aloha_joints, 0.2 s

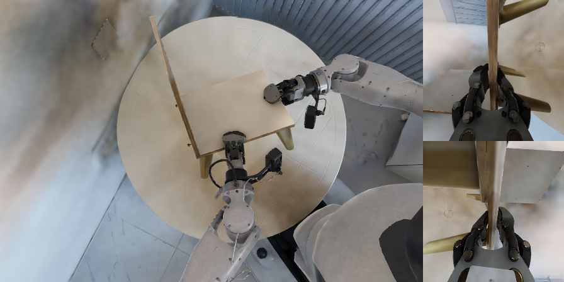R joints -62 -48 45 -79 -116 -2 -51, 421 -76 220, 29 96 1, 45 -15 88, 16. L joints 39 -30 -7 -131 108 -5 -37, 388 75 272, 72 -52 -46, -45 15 -88, 13. Camera 351 180 1194, 7 -5 -100, -60 -80 0
[0.674, -0.516, -0.126, -2.281, 1.883, -0.090, -0.654, 0.11, -1.086, -0.832, 0.779, -1.377, -2.026, -0.032, -0.892, 0.13]

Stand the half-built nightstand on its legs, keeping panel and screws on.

[0.779, -0.504, -0.060, -2.203, 2.114, 0.126, -0.643, 0.00, -1.018, -0.901, 0.746, -1.292, -2.139, 0.060, -0.924, 0.00]
